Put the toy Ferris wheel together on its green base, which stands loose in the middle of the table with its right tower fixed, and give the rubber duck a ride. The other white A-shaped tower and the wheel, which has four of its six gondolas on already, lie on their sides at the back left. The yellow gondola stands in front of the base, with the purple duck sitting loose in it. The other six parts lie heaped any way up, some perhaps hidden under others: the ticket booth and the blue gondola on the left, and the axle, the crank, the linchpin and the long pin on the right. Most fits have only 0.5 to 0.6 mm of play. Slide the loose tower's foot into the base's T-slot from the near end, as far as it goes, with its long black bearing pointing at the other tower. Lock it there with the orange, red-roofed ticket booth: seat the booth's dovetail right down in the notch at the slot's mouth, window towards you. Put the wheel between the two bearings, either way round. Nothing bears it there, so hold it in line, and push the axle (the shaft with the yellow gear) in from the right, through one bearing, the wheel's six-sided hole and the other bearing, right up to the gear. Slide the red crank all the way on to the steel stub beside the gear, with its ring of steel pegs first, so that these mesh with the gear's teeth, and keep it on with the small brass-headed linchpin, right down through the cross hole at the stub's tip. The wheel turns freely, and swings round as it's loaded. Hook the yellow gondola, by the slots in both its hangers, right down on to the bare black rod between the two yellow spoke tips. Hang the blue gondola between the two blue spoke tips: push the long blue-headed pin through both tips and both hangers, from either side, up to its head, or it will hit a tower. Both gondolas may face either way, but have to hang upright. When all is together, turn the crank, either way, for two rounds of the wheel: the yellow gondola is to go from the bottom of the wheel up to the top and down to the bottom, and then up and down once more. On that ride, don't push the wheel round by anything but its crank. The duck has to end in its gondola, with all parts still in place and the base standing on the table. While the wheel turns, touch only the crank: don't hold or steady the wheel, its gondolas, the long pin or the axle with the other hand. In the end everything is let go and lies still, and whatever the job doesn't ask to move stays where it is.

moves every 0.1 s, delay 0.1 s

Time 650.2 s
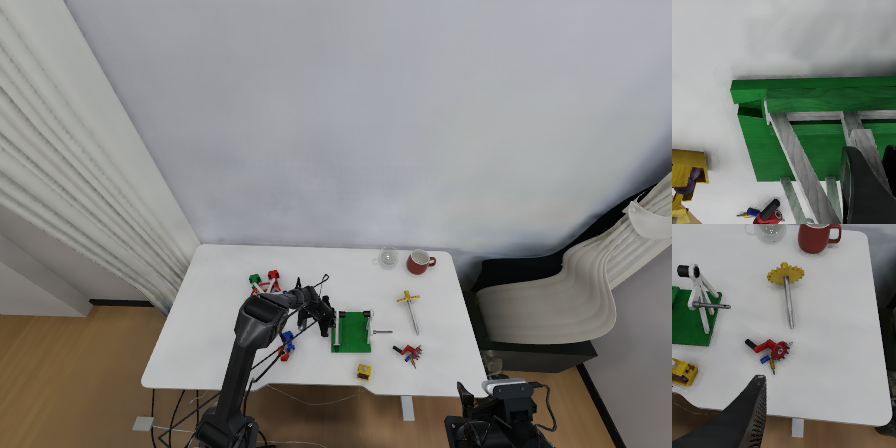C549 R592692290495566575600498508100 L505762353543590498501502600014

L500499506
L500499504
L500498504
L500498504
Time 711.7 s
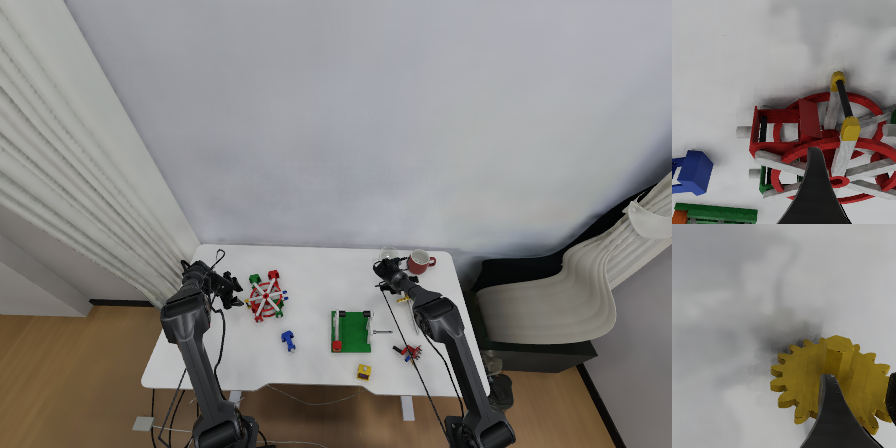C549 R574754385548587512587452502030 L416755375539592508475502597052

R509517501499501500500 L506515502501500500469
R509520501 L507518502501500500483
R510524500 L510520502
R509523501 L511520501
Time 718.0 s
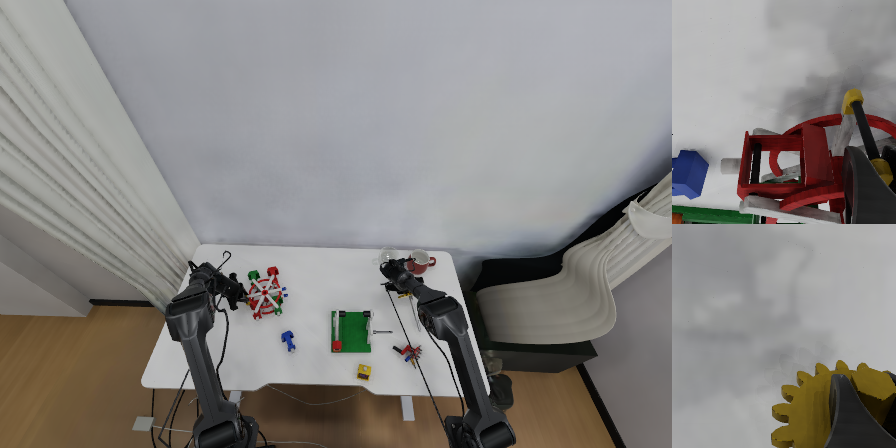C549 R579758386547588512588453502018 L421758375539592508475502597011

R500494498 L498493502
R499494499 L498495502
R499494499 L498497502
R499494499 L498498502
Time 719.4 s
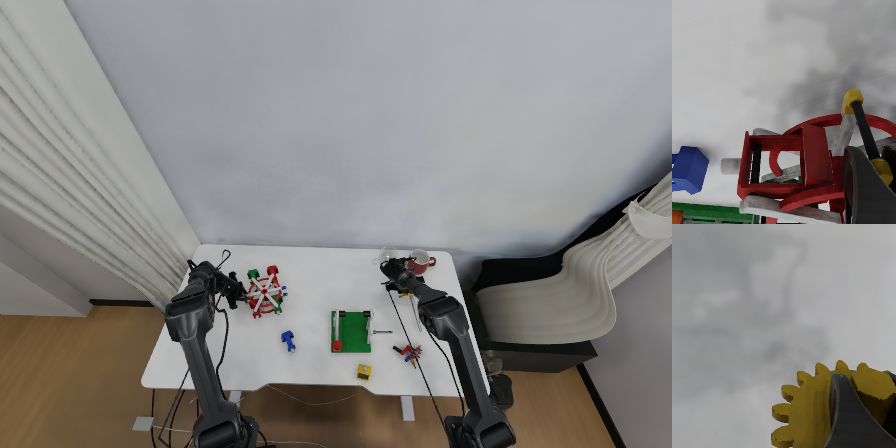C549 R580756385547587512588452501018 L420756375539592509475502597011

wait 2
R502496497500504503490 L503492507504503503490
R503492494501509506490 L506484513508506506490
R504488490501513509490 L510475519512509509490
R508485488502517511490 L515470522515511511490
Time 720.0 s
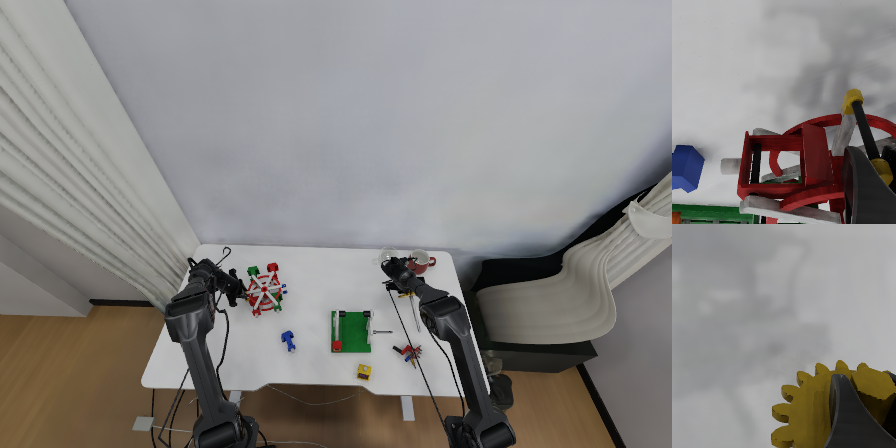C549 R579754384544589510590456498018 L421752378536593512478496597011

R507489491502514508490 L513479516511509509490
R506489490502515508490 L513479516511509509490
R505488489502515510490 L513476516512510509490
R504490490501514509490 L512479514511509508490
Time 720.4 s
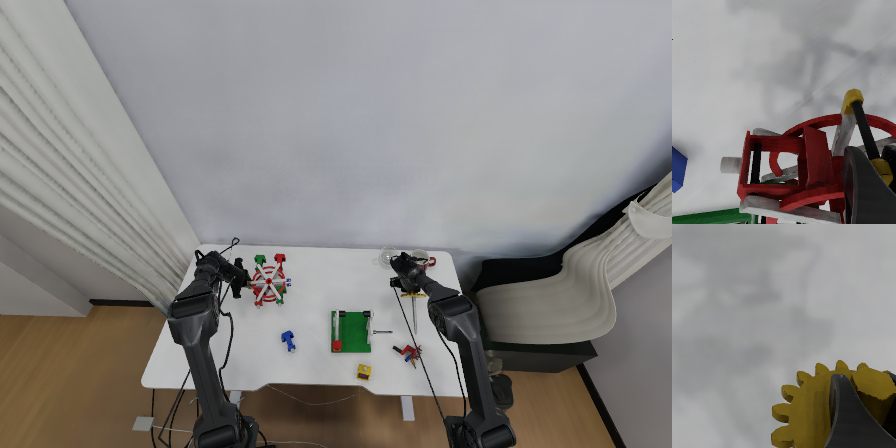C549 R581749380537593505592464483018 L425743384529593521489481598011

R505488490502516510490 L514475515513510510490
R504486489503518511490 L517473516514511512490
R503489491502514508490 L513481512511508509490
R502488492503514509490 L514481512512509511490
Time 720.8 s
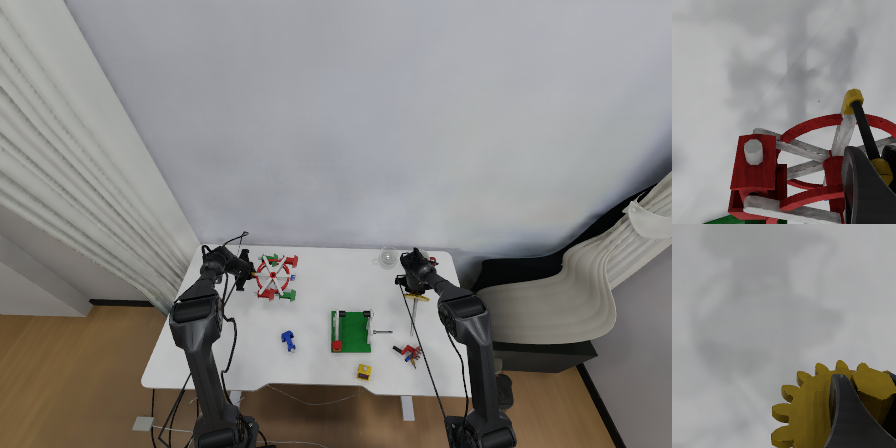C549 R582745376528596500591474467018 L430734388523592531502468595011

R502486490503516511490 L514479512514509513490
R502483487503520513490 L517476513516511515490
R501482488504522514490 L520474514517513516490
R500483488504522514490 L521475512517513516490
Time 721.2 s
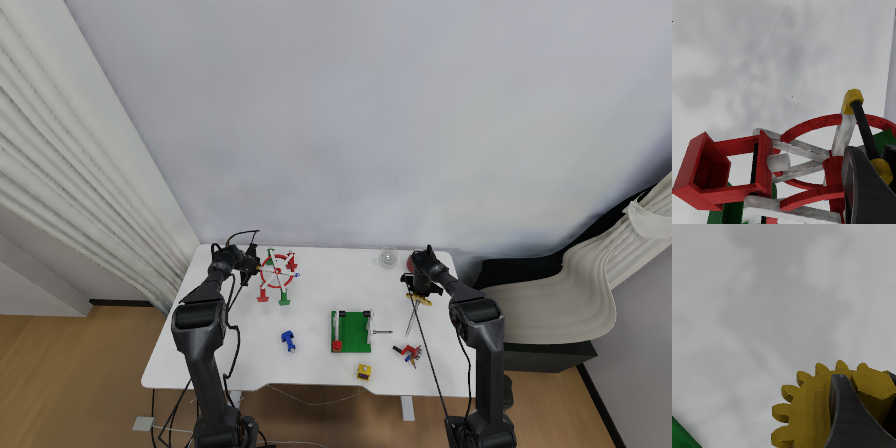C549 R583739370517599497585484450018 L435727391515590542517456588011

R499484488504522514490 L521476511518513516490
R498486489504522514490 L523476510518514515490
R497487490504522514490 L525476509519514515490
R497489491503522514490 L528476508519515514490
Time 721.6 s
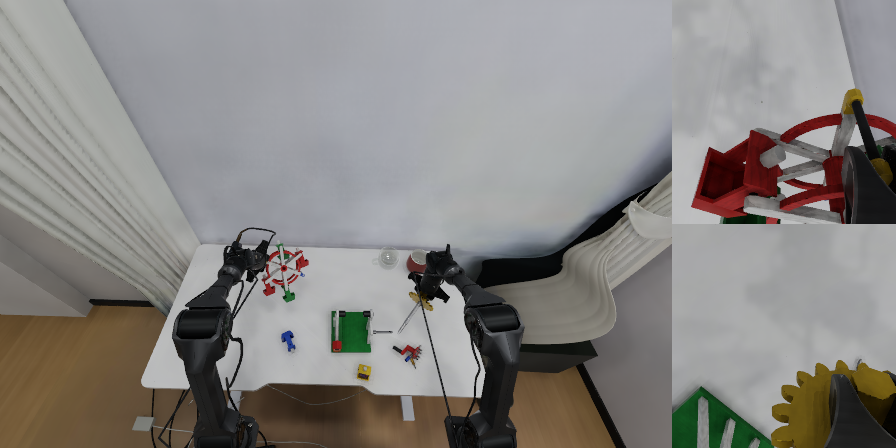C549 R583733364502600497573497431018 L442719393509583555537446576011

R497491492503522513490 L531476507519516513490
R497495493503523513490 L533475505519517512490
R497498494504523513490 L535475503520517511490
R498503495504523513490 L537475500520517510490
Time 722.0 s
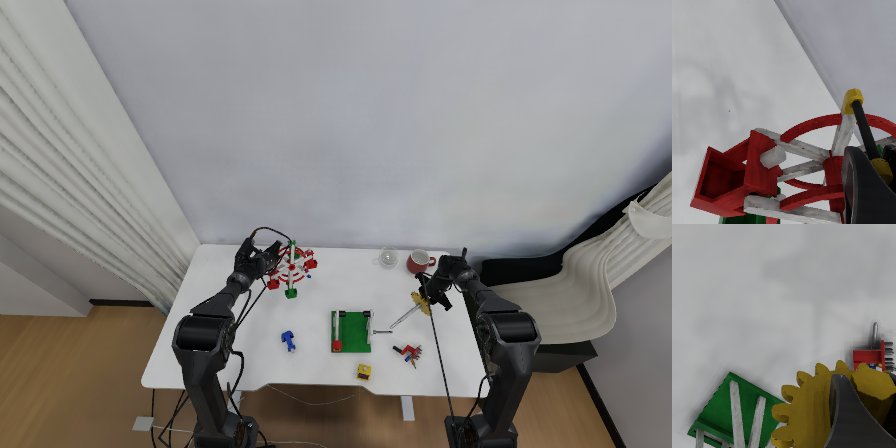C549 R582730360488599500554506416018 L452713393510573567556440557011

R499507497504524512490 L539474498520518510490
R502514498503523510490 L537474496520517509490
R503518500503521508490 L533476495518515508490
R505519501503518506490 L528478496516512506490
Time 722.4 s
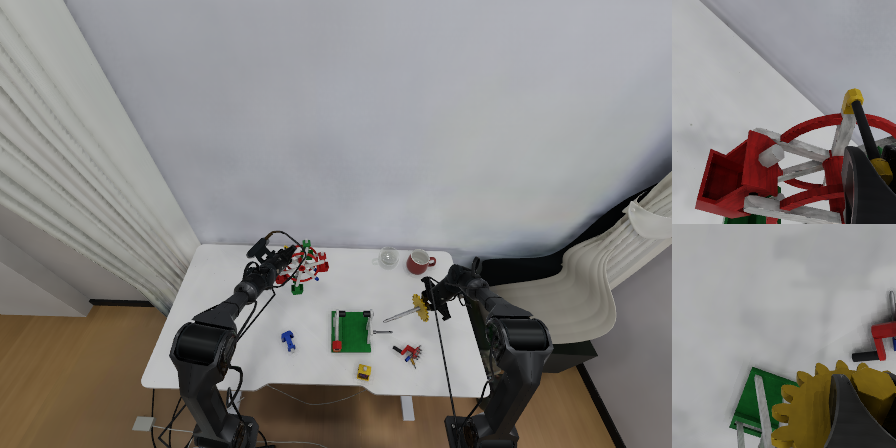C549 R581733356477597505532513406018 L463707391516562577572439534011

R504513503503512504490 L519484499512508503490
R505510504502511502490 L516486499510507502490
R505510503502510502490 L515487499510506502490
R506511502502510501490 L516487498509506502490
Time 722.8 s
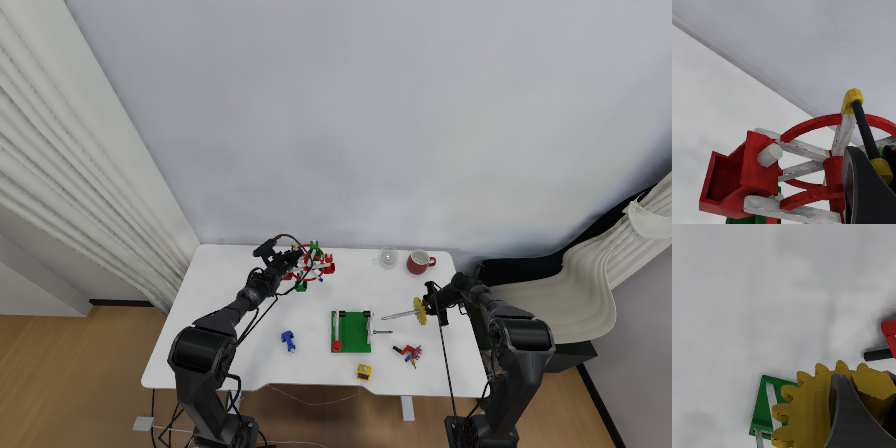C549 R582737355473596510520515403018 L469703390521555580577440521011

R506510502501509501490 L515487498509506501490
R505509503501508501490 L512488499508505501490
R505509503501508501490 L512488499508504500490
R505510503501508501490 L512489499508505500490
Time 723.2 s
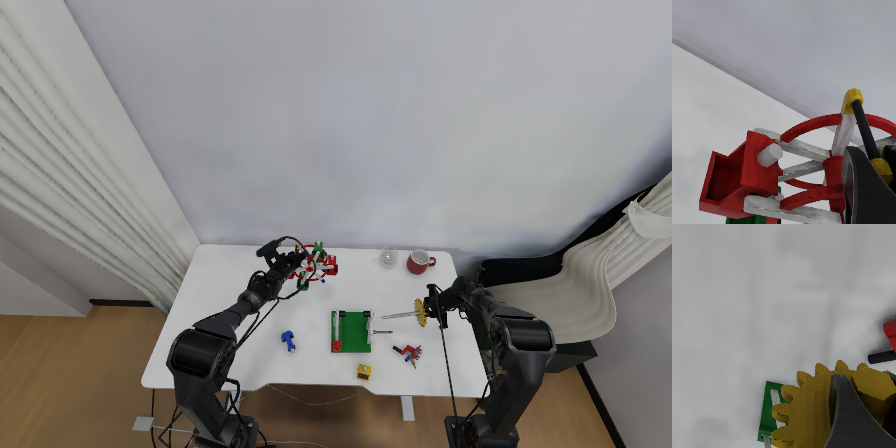C549 R582739354473596512514516402018 L472701388524552582579441514011

R506510502501508501490 L512488499508505501490
R505509502501507500490 L510490500507504500490
R504507503501505500490 L508491501506503500490
R503506503501504500490 L506492501505502499490
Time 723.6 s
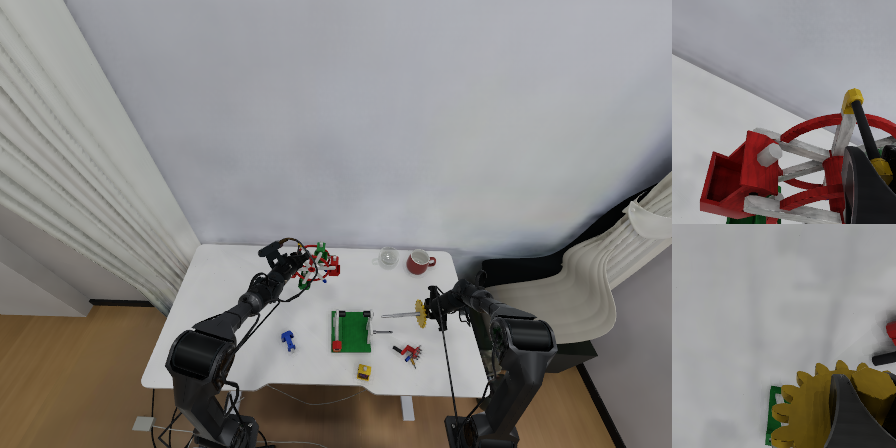C549 R583740353473595514509516402018 L474700387526550583580441510011

R503505504500503500490 L506493501505501499490
R503505503500503500490 L506493502505501499490
R503505503500503500490 L505493502505502499490
R504505504 L504493502504501499490
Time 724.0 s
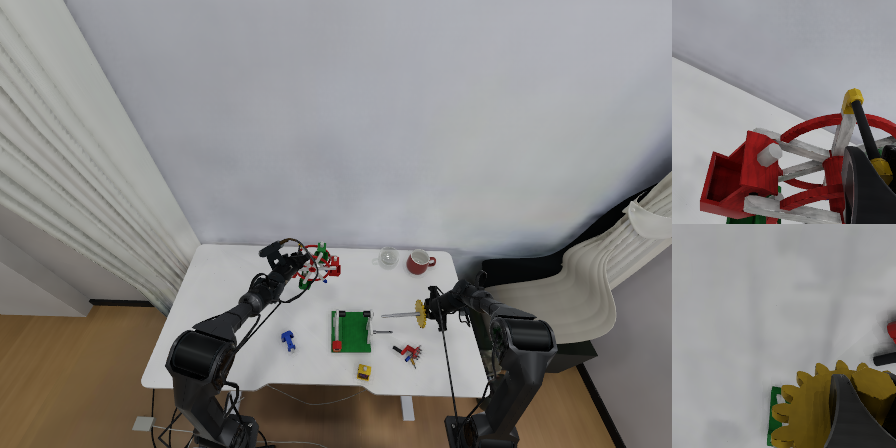C549 R583740353473595514508517402018 L474700387526549583581441509011

R503505503 L504493502504501499490
R503505503 L503493502504501499490
R503505503 L503493502504501499490
R503505503 L503493502504501499490
R503505503 L503494502504501499490
R503504503 L503494502504501499490
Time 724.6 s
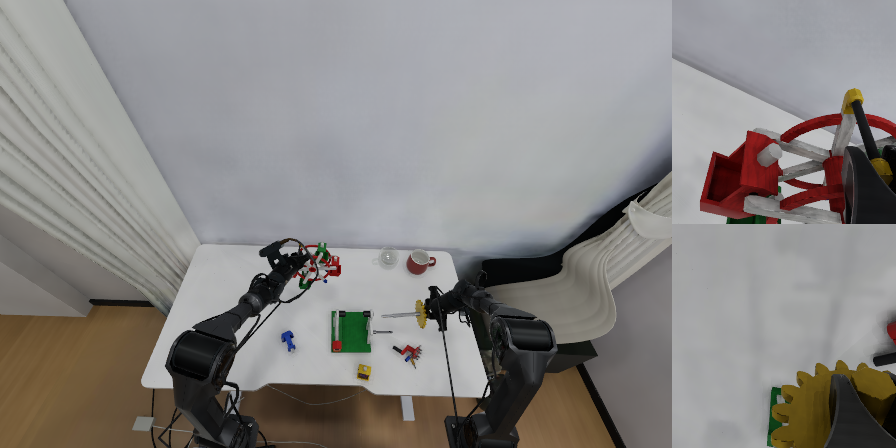C549 R583741353473595514507516402018 L474700387527549583581442509011

R502502503 L503494502504501499490
R501501502 L503494502504501499490
R501501502 L503494502504500499490
R501501502 L503494502503500499490
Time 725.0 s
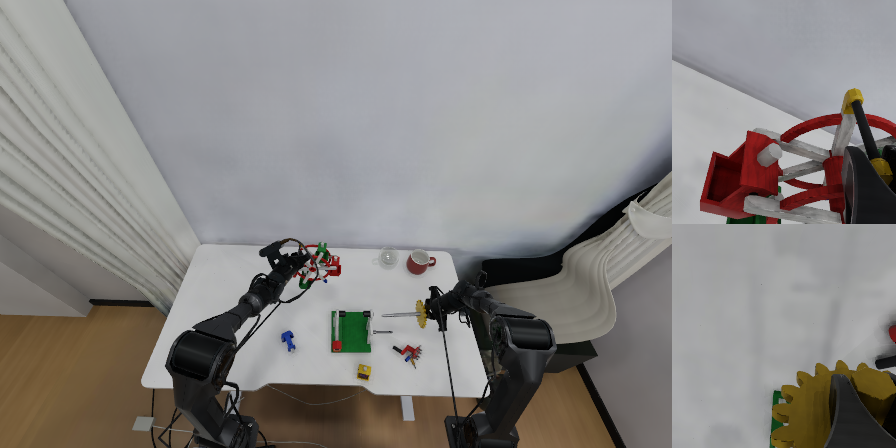C549 R584741354473595514506516402018 L475700387527548583581441508011

R501500502 L503496501
L502497501
L502497501
R500500502 L502497501
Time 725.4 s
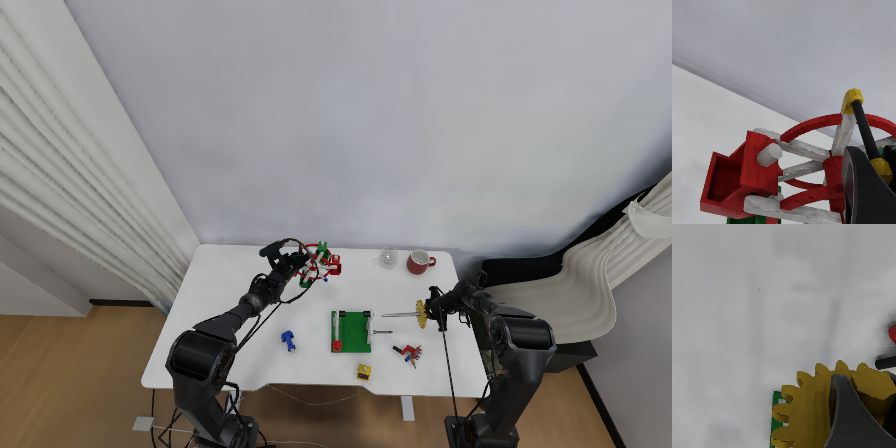C549 R584741354473595514506516402018 L475699388527547584580441507011

L502497501
L502497501
L502497501
L502497501
L502498501
L501498501
hold
R492503499500503500490 L513493494506506502490
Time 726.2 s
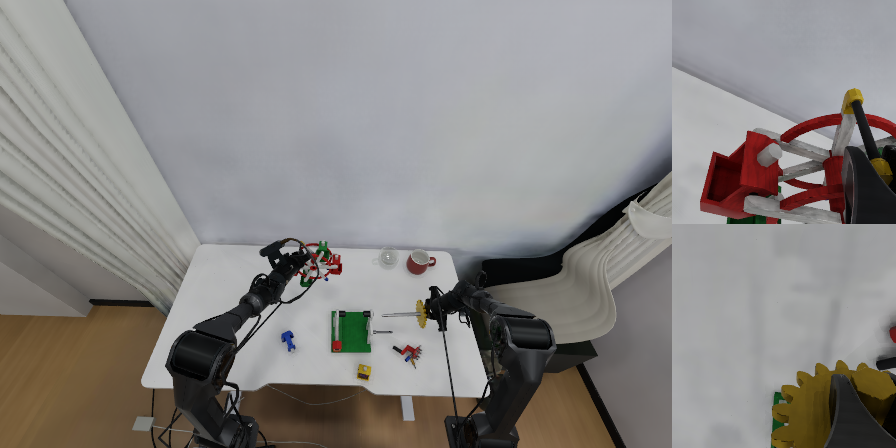C549 R584741354473595514506516402018 L475699388527547584580441507011

R485507496500505500490 L525486487511512504490
R487507495500504500490 L522488489509511504490
R491506494 L525487486510513505490
R496503495 L528487482511514506490
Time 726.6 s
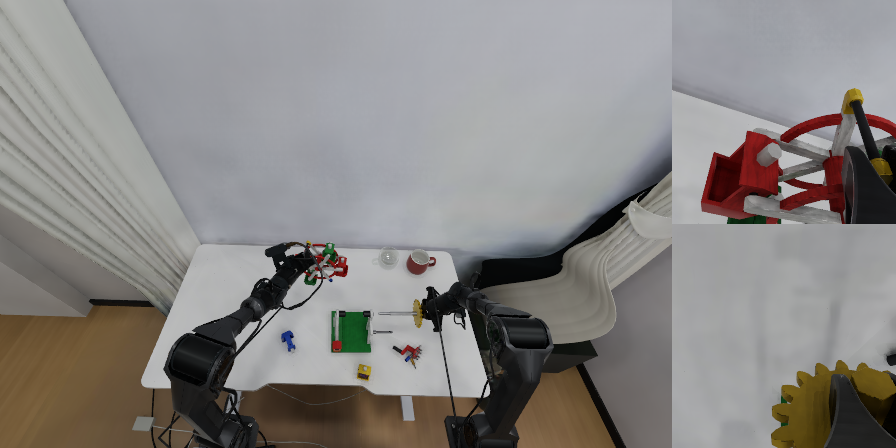C549 R581743354474595517501518402018 L481695385535540585582443493011

R499502496 L522491485509511504490
R499502495 L525491483510513505490
R499502495 L527490481511515506490
R499502495 L532490475513519508490
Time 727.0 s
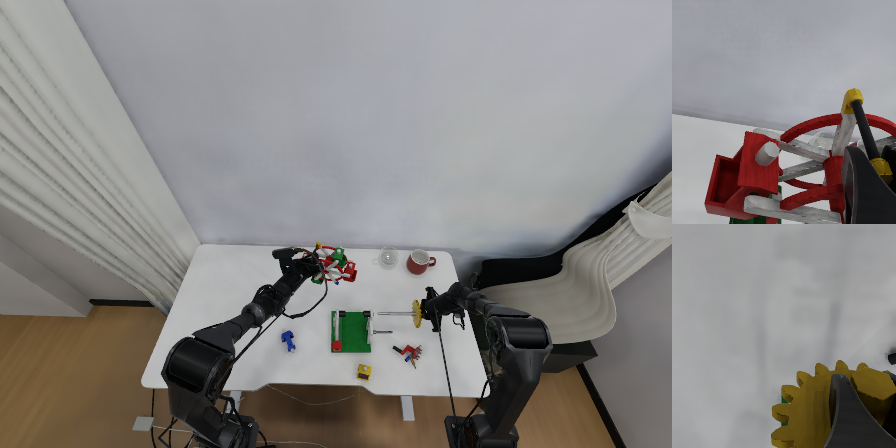C549 R580743354474595517501518402018 L489691380545532584582448476011

R499502495 L535489472514521508490
R499502495 L534491471513521509490
R499502496 L533494470513521509490
R499501498 L530497470512521509490
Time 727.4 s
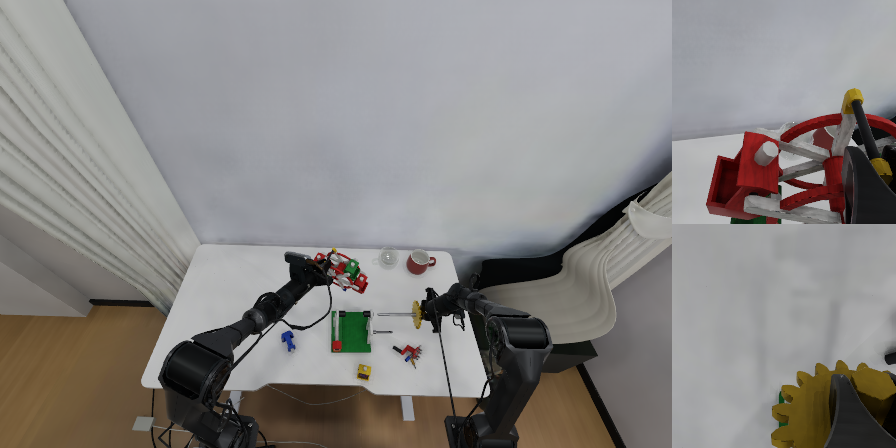C549 R580743353474595516501517401018 L500688371561524576577460451011

L528499469512521509490
L526503469512521510490
L524505470511520510490
L521508470511520511490
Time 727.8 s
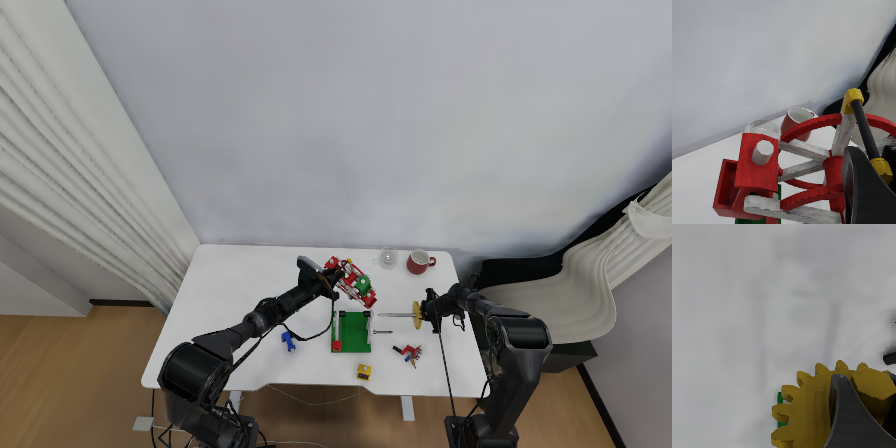C549 R580743353474595516501517401018 L509687362575521563566475429011

L518511471510520512490
L516514471510520512490
L514515471510520512490
L511517471510520512490
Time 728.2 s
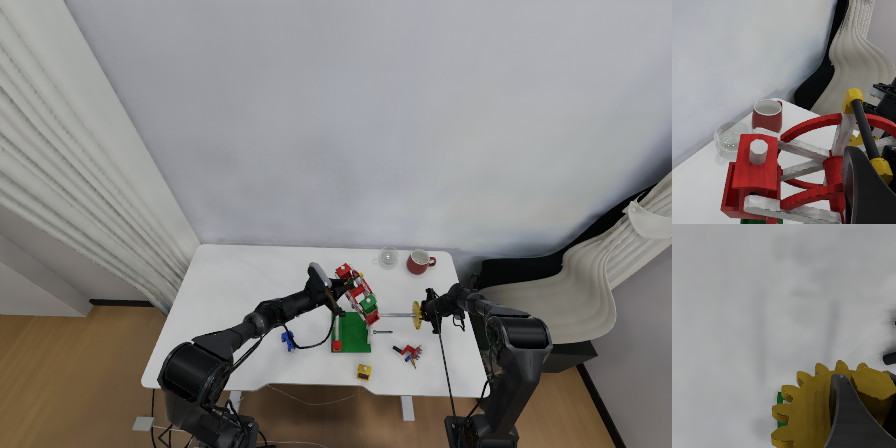C549 R580743353474595516501517401018 L515688352585523547550492414011

L509520471509520512490
L506522470508520512490
L505524471507520512490
L502520481504514508490
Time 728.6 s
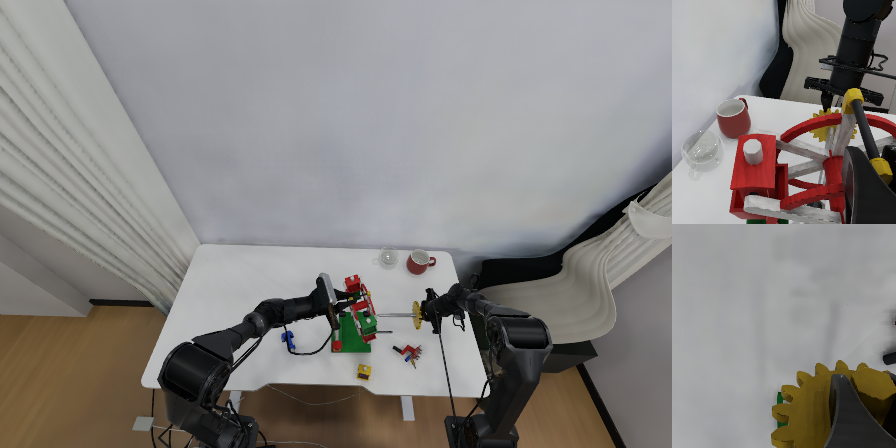C549 R580743353474595516501517401018 L518692342591529528527507404011

L500519484503512507490
L499518487503510507490
L498518487503510507490
L498515492502507505490
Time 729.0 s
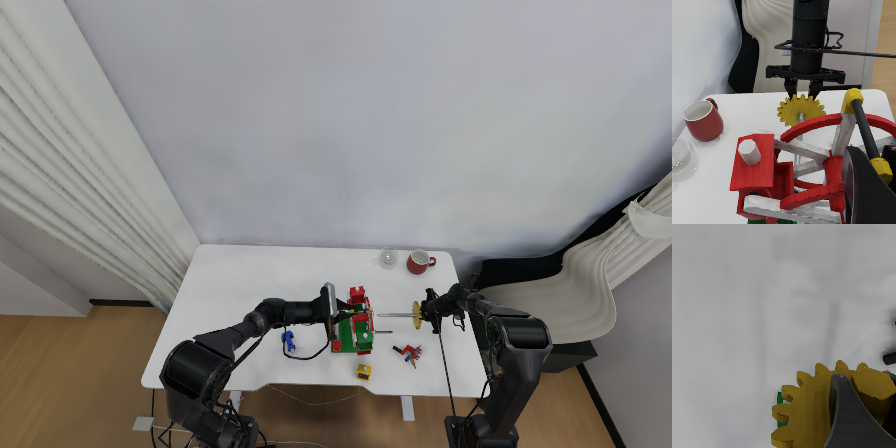C549 R580743353474595516501517401018 L519696335593534516511514402011

L498515499501505504490
L498515504501503503490
L498516507
L498515507
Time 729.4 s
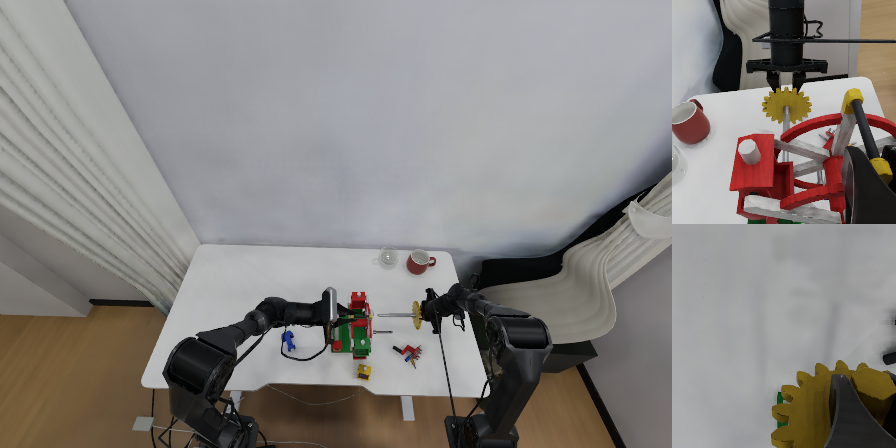C549 R580743353474595516501517401018 L518699332592537510504516401011

L498515507500501502490
L498514507
L498512507
L498510506
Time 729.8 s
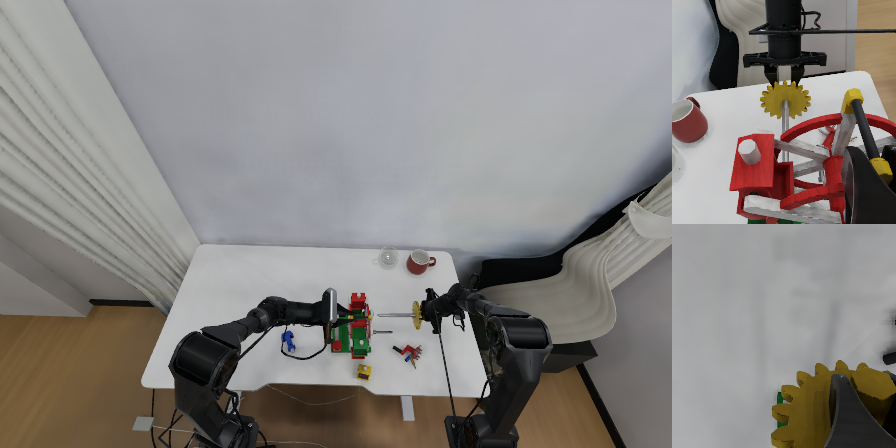C549 R580743353474595516501517401018 L518702333592538508502517402011

L498508505
L499506505
L499506504
L499506504
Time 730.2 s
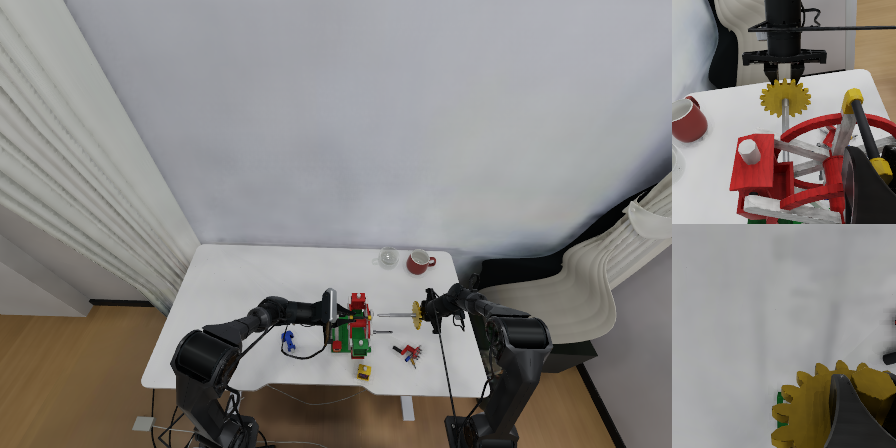C549 R580743353474595516501517401018 L518702334592538508502518402011

L498506504
L498506504
L499506504
L499506504
L498506504
L498506504
L499506504
L499506504
R500498502 L498506504
R500496504 L497505505
R500496504 L497505505
R500496504 L498505504
R500497503 L498506504
R500498502 L498506504
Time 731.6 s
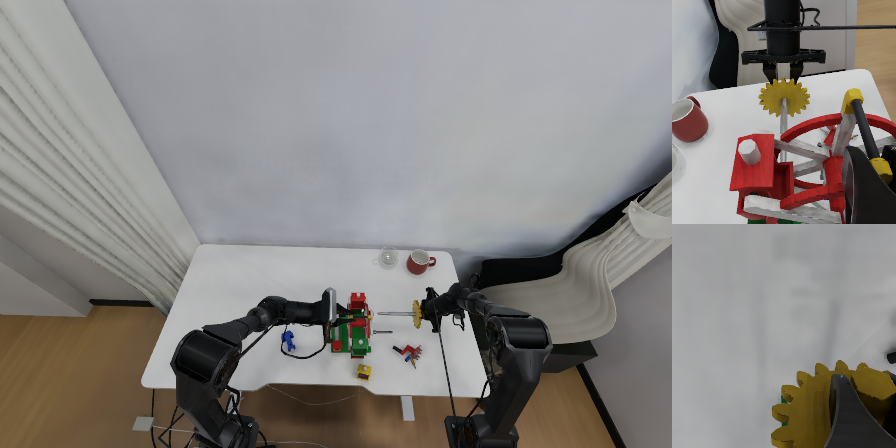C549 R580743354474595517499517401018 L518702334592538508502518402011

L498506504
L498506504
L498506504
L499505503
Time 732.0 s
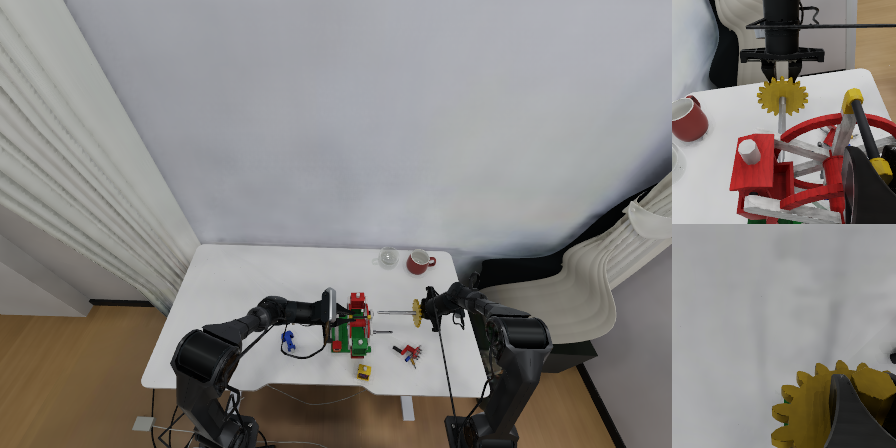C549 R580742354474595517500518402018 L518703334592538508502517402011

L499503502
L500502502
hold
hold
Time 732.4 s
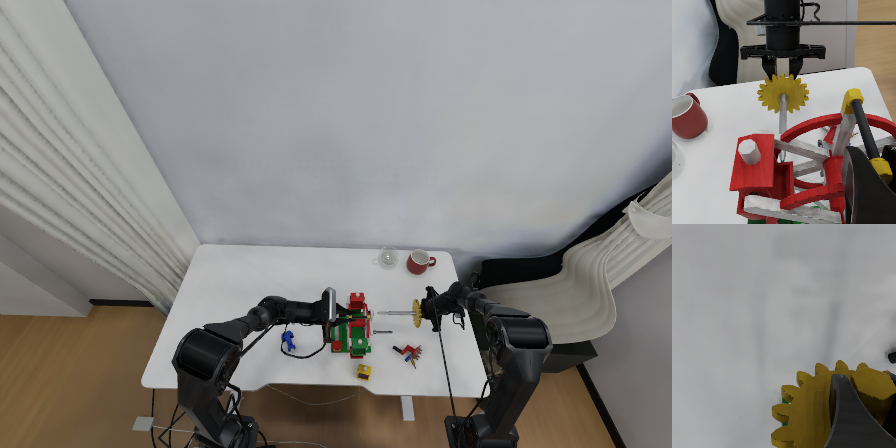C549 R580742354474595517500517402018 L518703334592538508502517401011

hold
hold
R501500499
R501499498
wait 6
R500501498
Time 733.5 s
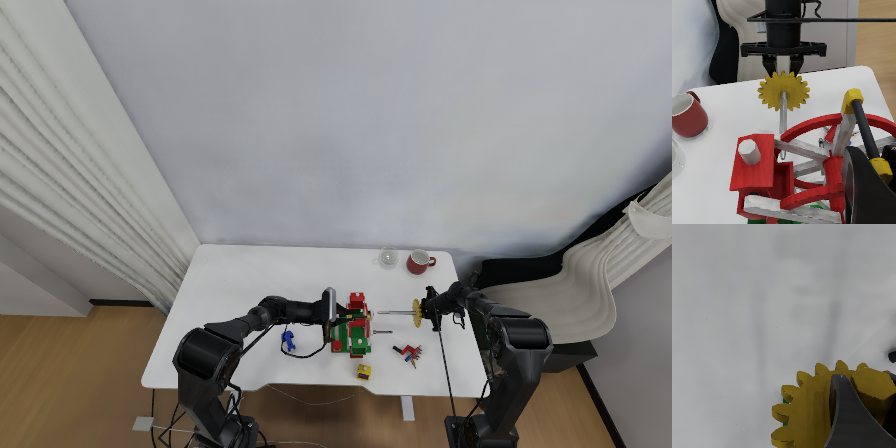C549 R580742354474595517500518402018 L518704335592539509502517401011

R500501498
hold
hold
hold
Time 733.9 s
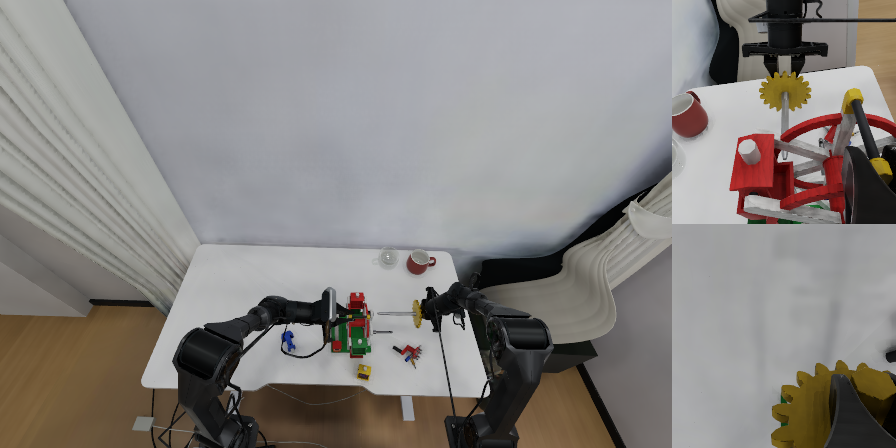C549 R580742354474595516500517401018 L518704335592539509502517401011

hold
L500502502
L500505504
L500507506
L499508507
L499507507
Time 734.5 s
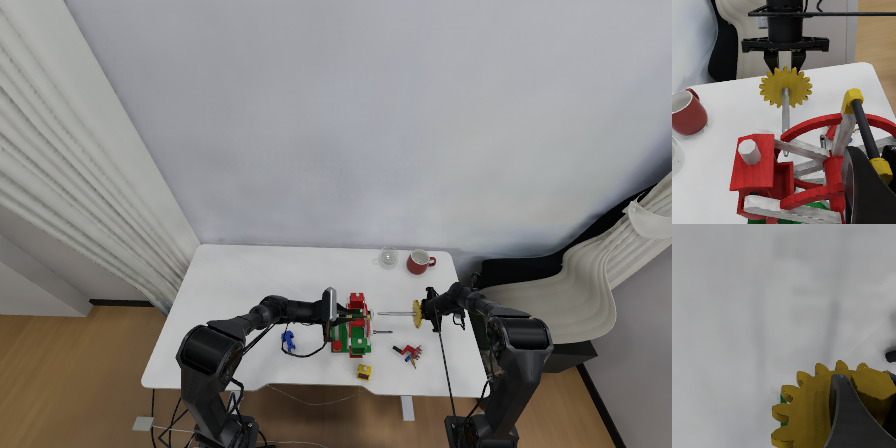C549 R580742354474595516500517401018 L518706336592539508502517401011

L500506507501501499490
L500504506
L500502504
R496501500501501500490 L500501502
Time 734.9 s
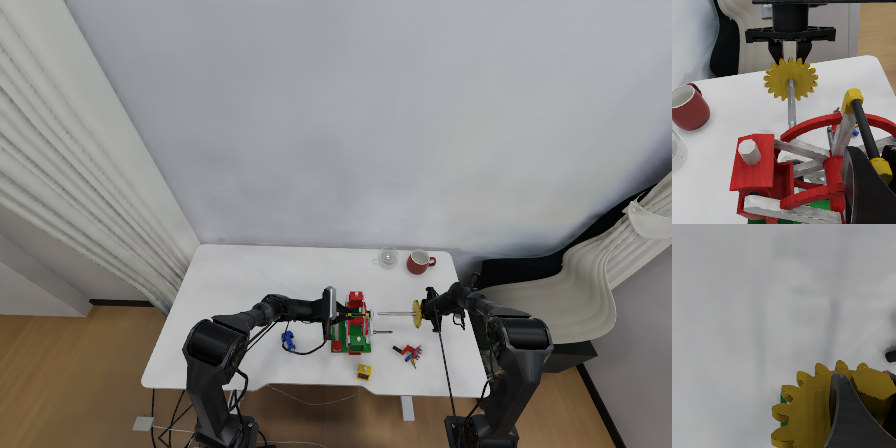C549 R580742354474595516500517401018 L517709338591540509502518402011

R492502500 L501501502
R489502501 L501502503
R487500503 L500503505
R486500504 L500504506
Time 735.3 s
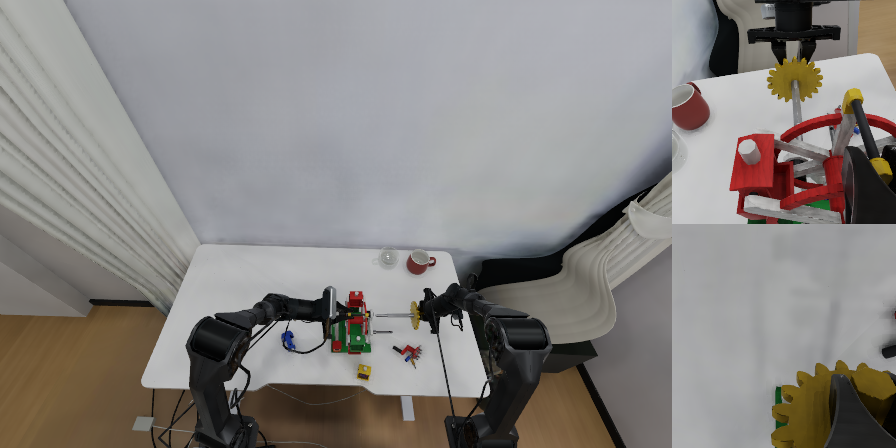C549 R578743353474595515501516401018 L517711339591540508501518402011

R486500504 L500505507
R489500504 L501503505
R486500503 L501502504
R483500502 L501502504
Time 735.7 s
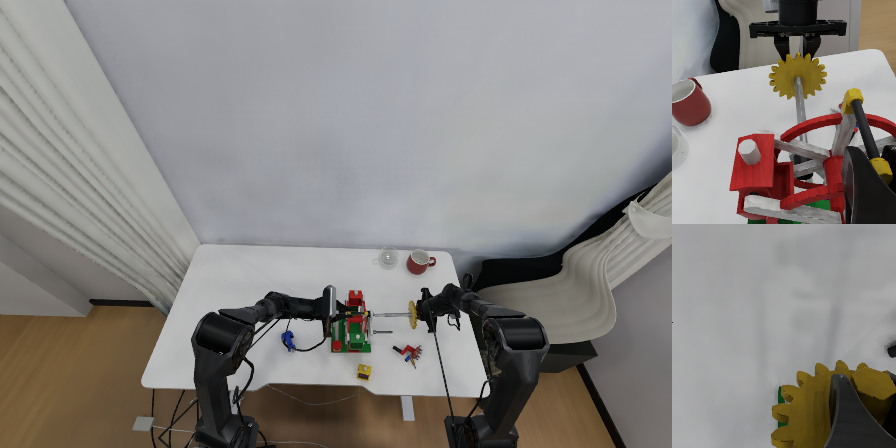C549 R576743353476596517502518402018 L517713342591540508501518402011

R482500501 L500502505
R490500502 L500501503
R492500503 L500500503
R492500503 L501500503
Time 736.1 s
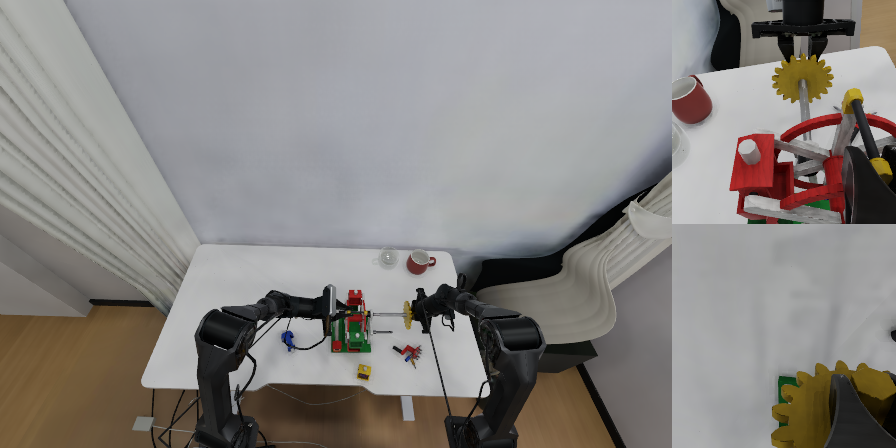C549 R572743353475595516500517401018 L517715343591540508501518402011

R492500503 L501500502
R493500504 L501499502
R496500504 L500498500
R497500504 L500497500
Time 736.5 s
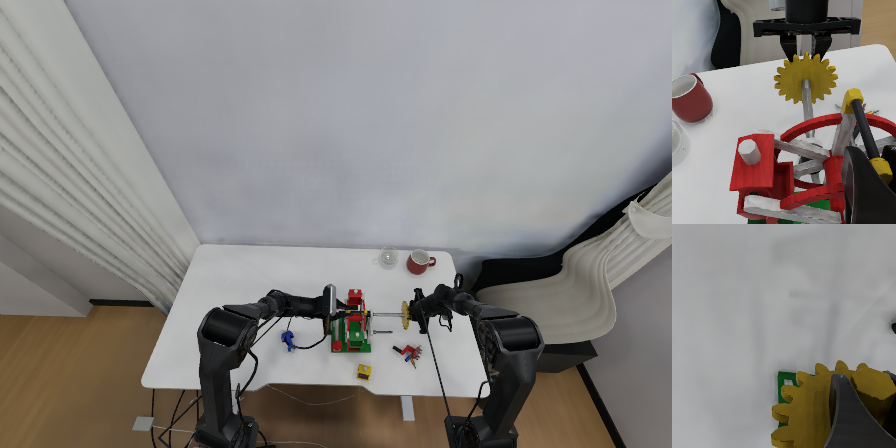C549 R570743353474595516499516401018 L517716344591540508501518402011

R498500504 L501497499
R498500504 L501497499
R498500504 L501496499
R499501504 L501496499
R499501504 L501496499
R500501504 L501496499
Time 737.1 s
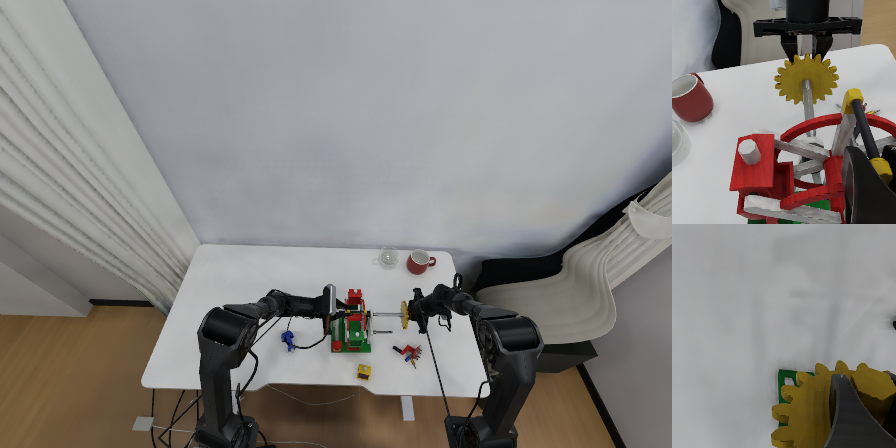C549 R569742353474595516499517401018 L517716344591540508501518402011

R500501503 L501496499
R501501503 L501497499
R501501503 L500498499
R501501503
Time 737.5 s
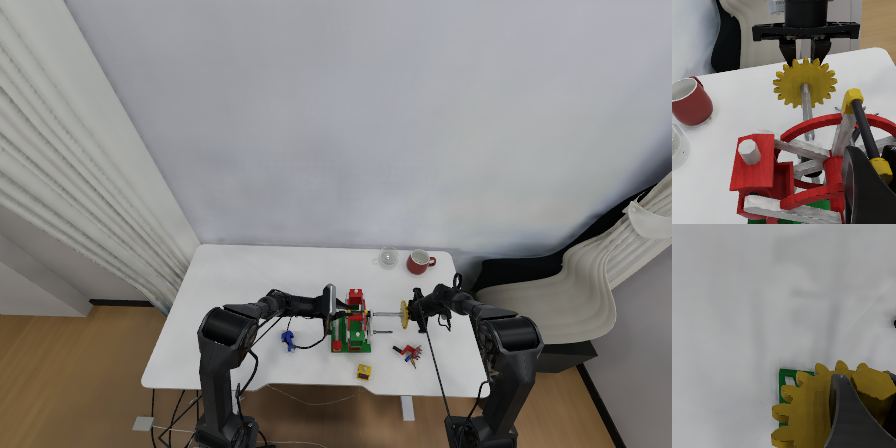C549 R569742353474595516500517401018 L518716344592539508501518402011

R501501503
R501501503
R501502503
R501502502
R501501501
hold
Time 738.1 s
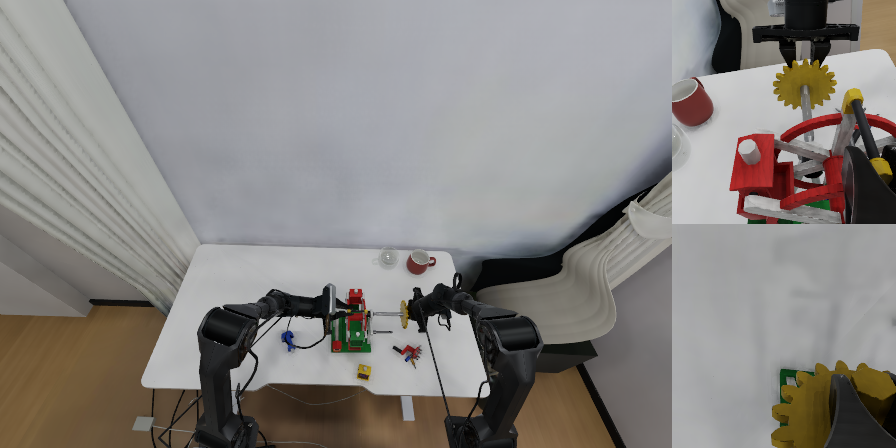C549 R569742353474595517500517401018 L518716344592539508501518402011

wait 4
L500502501
L500503502
L500505503
L500506504
L500505505
L500503505
L501502505
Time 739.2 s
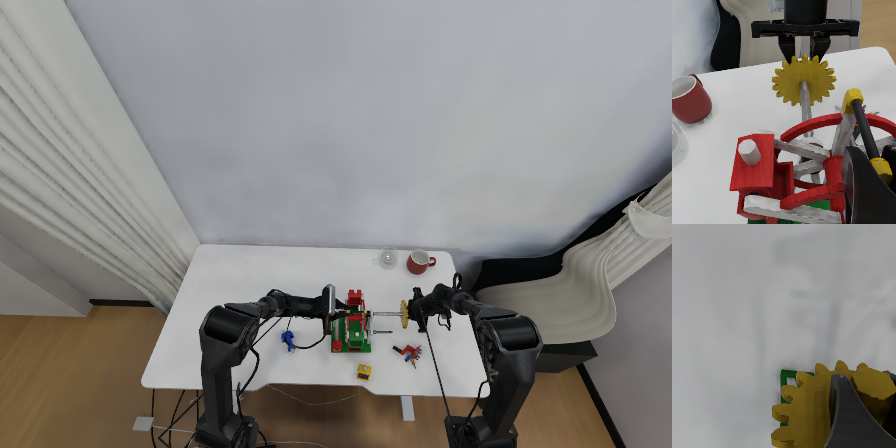C549 R569743353474595517500517402018 L517717345592539508501517402011

L501503505
L501505507
L500506509
L500507510
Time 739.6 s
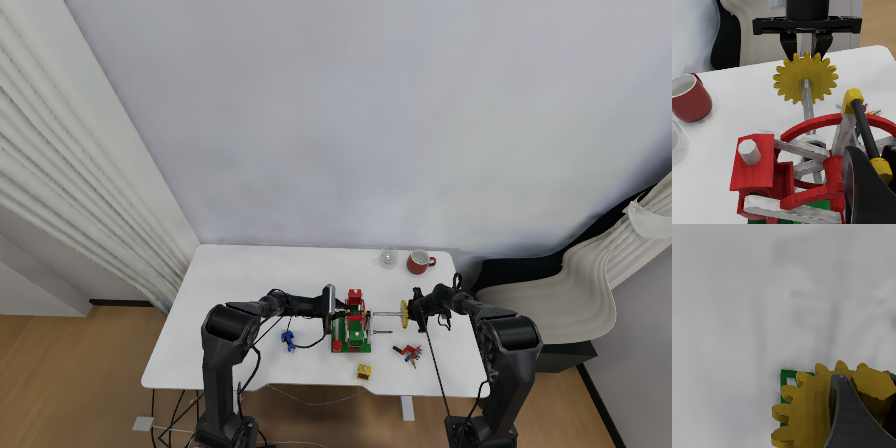C549 R569743353474595517500517402018 L517718346592539508501517401011

L501507509
L501505507
L501504506
L501505507
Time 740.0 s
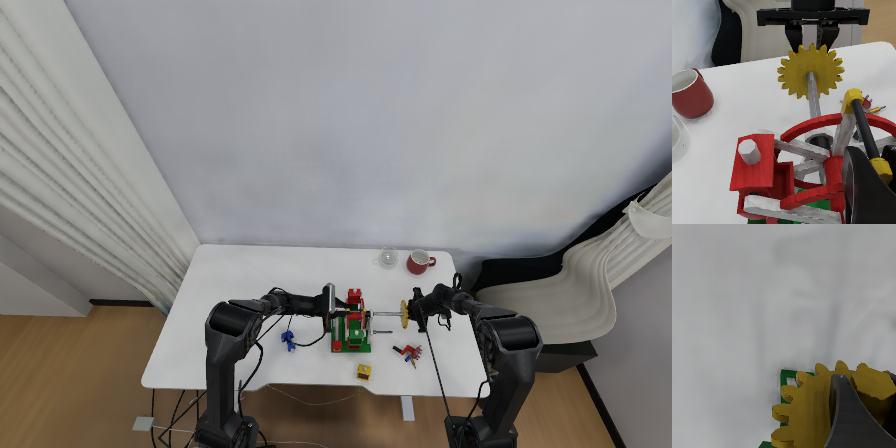C549 R569743353474595517500517402018 L517721347592539508501517401011

L501504506
L501505507
L501505508
L500504507
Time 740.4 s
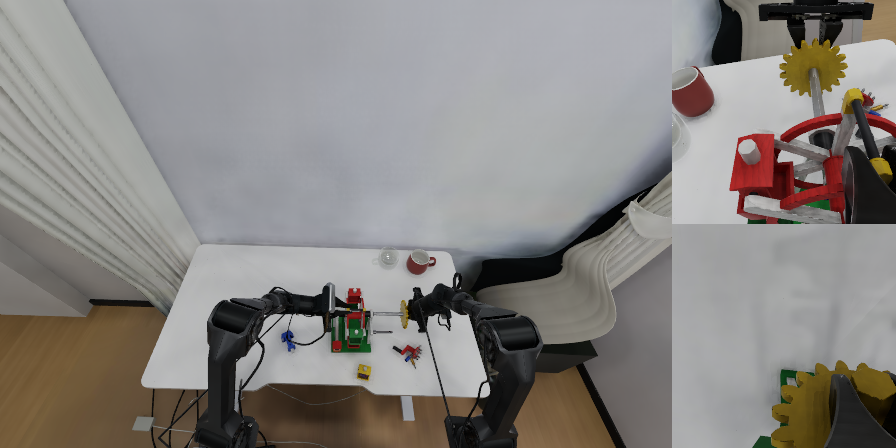C549 R569743353474595517500517402018 L517722349592539508501517401011

L500502505
L501501503
L501500503
L501500502
L501500503
L501500502
L501500502
L501500502
L501500502
L501500502
L501499502
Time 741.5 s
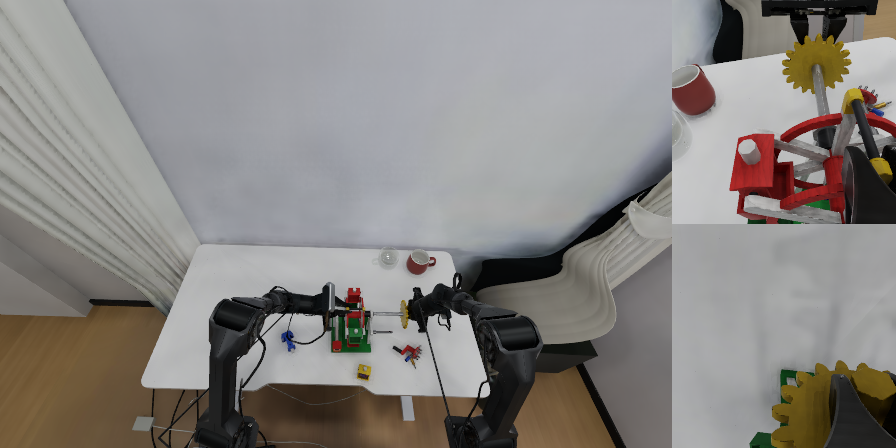C549 R569743353474595517500517402018 L517723350592539508501517401011

L501499502
hold
hold
hold
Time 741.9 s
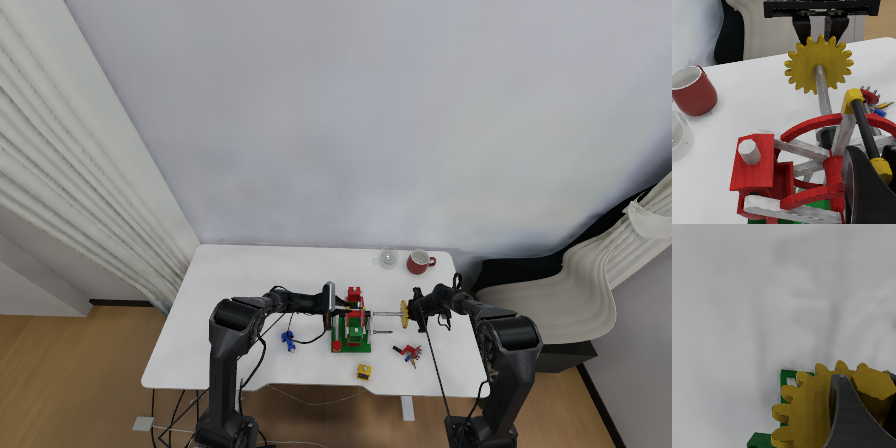C549 R569743353474595517500517402018 L517723350592539508501518402011

hold
R498500500
R496500500
R495500500
R494500500
R495500500
R495500500
R496500500
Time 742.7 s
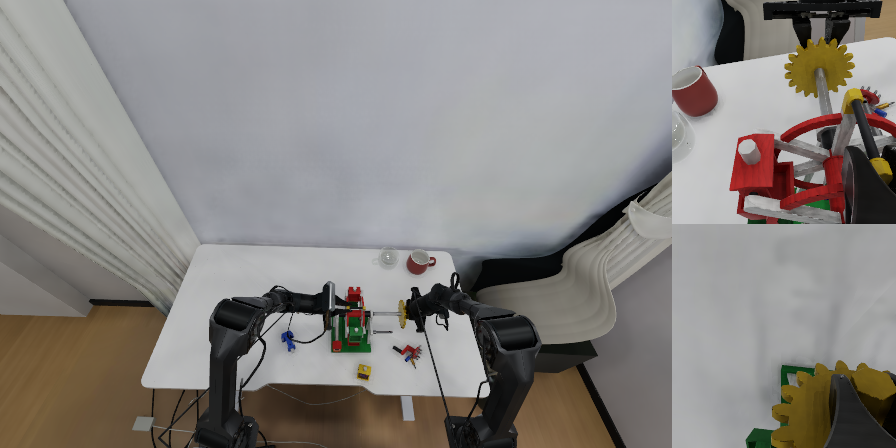C549 R567742354474595517500518402018 L518723350592539508501518402011

R497501500
R498501500
R498500499
R498500499
